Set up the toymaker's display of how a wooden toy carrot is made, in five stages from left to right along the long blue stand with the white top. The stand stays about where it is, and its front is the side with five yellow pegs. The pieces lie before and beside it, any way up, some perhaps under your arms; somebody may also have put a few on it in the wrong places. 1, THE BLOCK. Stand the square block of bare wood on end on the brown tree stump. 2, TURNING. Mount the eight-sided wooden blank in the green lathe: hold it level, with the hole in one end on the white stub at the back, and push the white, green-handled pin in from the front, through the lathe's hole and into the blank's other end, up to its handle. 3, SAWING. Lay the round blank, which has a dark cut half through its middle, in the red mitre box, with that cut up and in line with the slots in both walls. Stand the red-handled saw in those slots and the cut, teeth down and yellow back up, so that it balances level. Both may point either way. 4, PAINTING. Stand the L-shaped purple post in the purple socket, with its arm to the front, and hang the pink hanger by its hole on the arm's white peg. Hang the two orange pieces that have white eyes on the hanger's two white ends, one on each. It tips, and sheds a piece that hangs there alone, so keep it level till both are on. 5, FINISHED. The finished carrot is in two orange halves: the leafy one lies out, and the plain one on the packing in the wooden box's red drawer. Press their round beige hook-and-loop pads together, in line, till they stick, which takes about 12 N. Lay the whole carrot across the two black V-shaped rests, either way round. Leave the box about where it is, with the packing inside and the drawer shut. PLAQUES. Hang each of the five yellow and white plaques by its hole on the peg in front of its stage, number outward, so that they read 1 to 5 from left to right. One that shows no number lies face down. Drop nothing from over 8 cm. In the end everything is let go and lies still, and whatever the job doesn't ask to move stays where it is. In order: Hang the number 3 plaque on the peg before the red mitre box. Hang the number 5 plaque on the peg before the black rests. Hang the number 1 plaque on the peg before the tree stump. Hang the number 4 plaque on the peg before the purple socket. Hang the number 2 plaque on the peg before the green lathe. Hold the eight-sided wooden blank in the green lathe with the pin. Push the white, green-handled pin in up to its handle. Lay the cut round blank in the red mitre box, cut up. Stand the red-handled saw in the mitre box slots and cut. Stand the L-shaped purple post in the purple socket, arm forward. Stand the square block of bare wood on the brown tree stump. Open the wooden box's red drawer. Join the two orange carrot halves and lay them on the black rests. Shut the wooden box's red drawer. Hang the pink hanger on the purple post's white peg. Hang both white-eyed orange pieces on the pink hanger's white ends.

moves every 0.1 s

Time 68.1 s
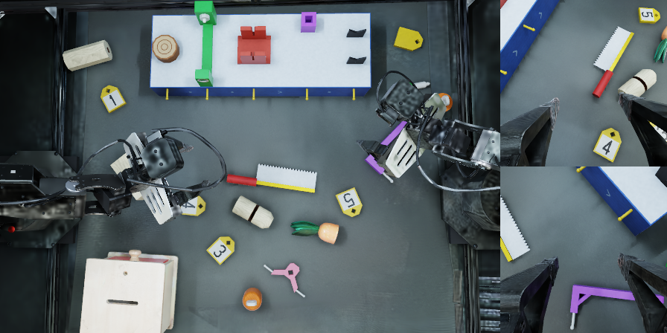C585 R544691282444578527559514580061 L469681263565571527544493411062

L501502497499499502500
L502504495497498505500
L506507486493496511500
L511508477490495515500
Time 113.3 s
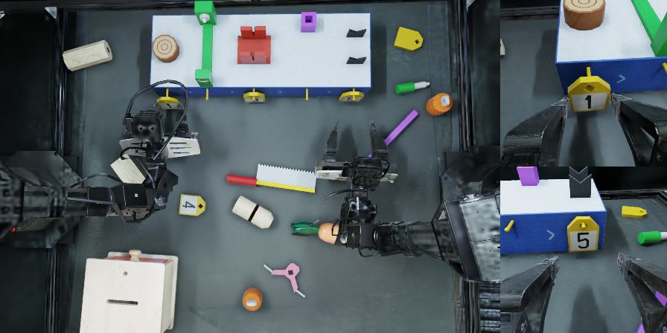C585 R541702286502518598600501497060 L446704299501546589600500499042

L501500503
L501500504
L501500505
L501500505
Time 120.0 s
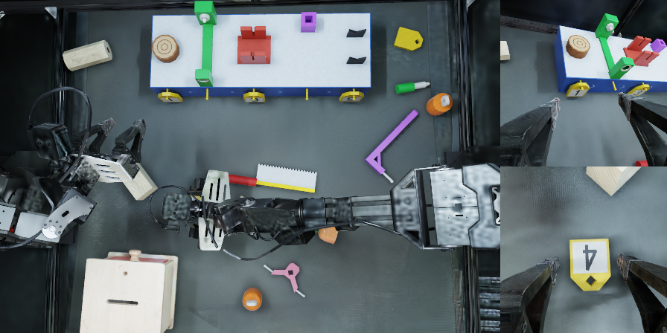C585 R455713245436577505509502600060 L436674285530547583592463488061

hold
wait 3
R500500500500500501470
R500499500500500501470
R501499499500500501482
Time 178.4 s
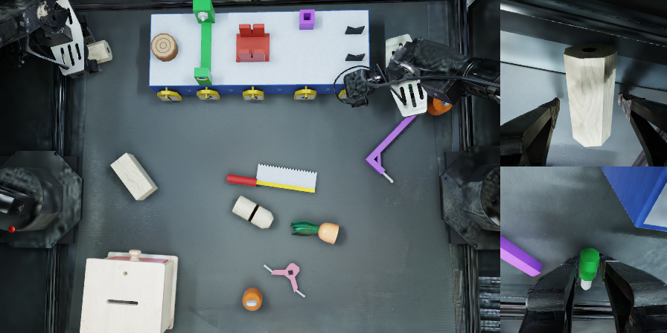C585 R567715307519598502482501598018 L402715326500600500474500597061

R500500499500500500491 L502498501499501499500
R500500499500500500491 L502498501499501499468
R500500499500500501491 L501498502500501500468
L501498504501500500480
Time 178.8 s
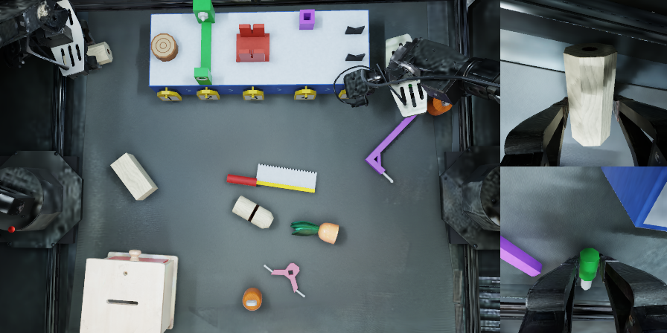C585 R567715307519598502483501598018 L402715325501600498474502597040

L501498504501500500490
L501498504501500500490
L501499503501500500490
R496491503501500501490 L501499503
R493482507503500503490 L500499503
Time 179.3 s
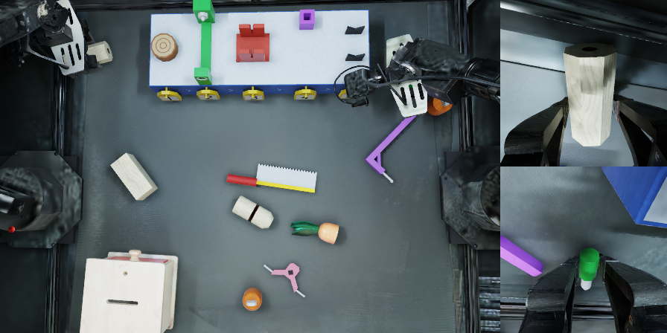C585 R567714306518598502483501599018 L402715326501600499474501597040

R494473507503499502490 L502489506502500499490
R495467507503499502490 L503481509504500498490
R496471505 L503472507504500498490
R496476505 L502467504
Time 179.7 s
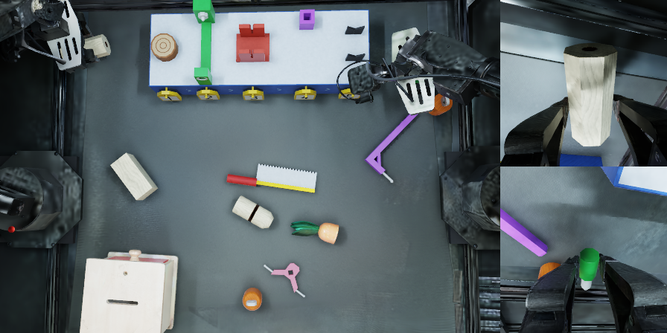C585 R567706306517598503483500599018 L403709328502600501475499597040

R499489502500499499490 L501471502
R502498500499499498490 L500478500
L499492497499500500490
R499500502 L498502494497500501490
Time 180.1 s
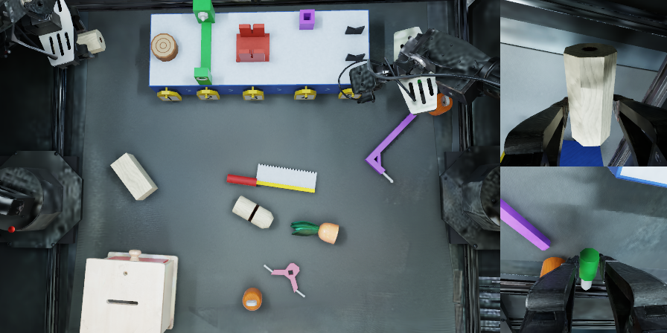C585 R568705306518598502484501599018 L403704327502600501475499597040

R499501502 L498504496
R498500503 L499504496
R500501502 L500502498
R499500502 L499501498
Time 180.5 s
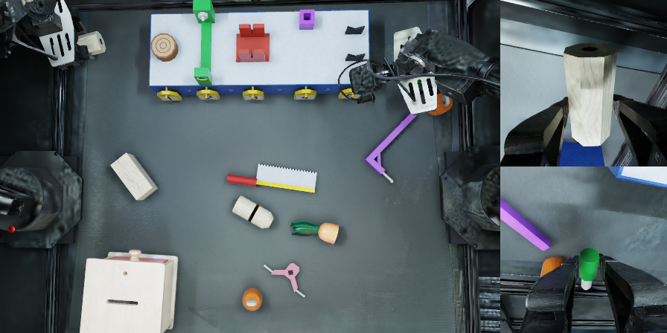C585 R568705306519598502484501599018 L402704327501600500475500597040

R499499503 L499501498
R499499502 L499501498
R498499502 L499501498
R498499502 L500501498
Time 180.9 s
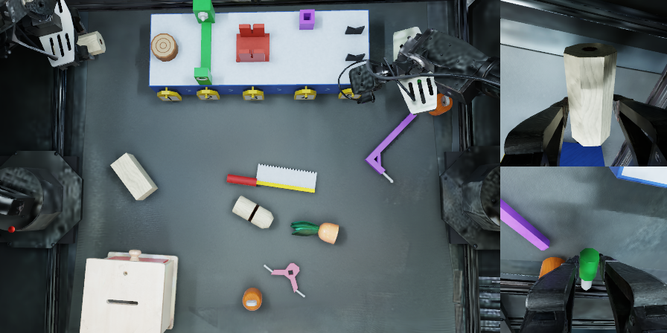C585 R568705306519598502483501599018 L402704326501600500475501597040

R498499502 L499501498
L499501498
L499501499
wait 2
R494494497501498502490 L506495501501504500490
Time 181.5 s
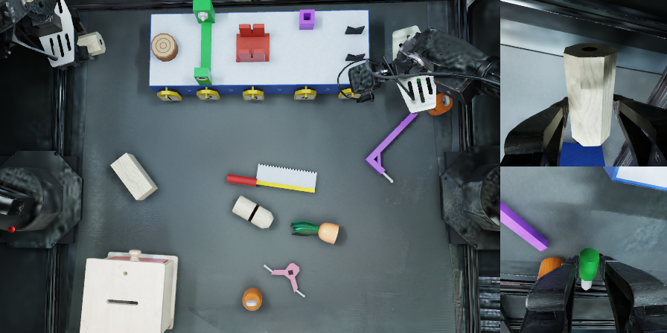C585 R568705306519598502483501599018 L402704326501600499475501597040

R488490494503496503490 L512489504502508499490
R474485486505491504490 L525480502502519499490
R464483479505487505490 L537472501502528499490
R451481473507482506490 L547467497502536499490
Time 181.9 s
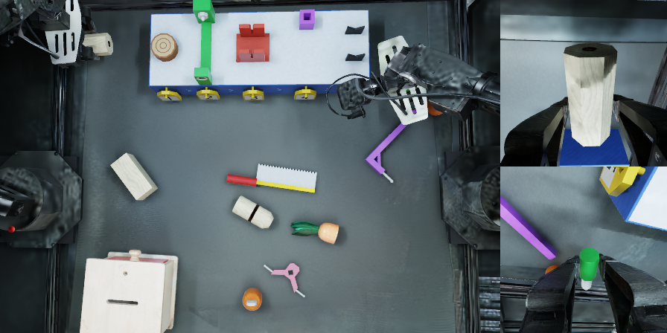C585 R558701301515599509471496595018 L410700325500600498499502600040

R444479472508479507490 L552465495501539499490
R439478472509477508490 L553466495501540499490
R437478473509477509490 L553468495501540499490
R435479477509477510490 L553471495501541499490
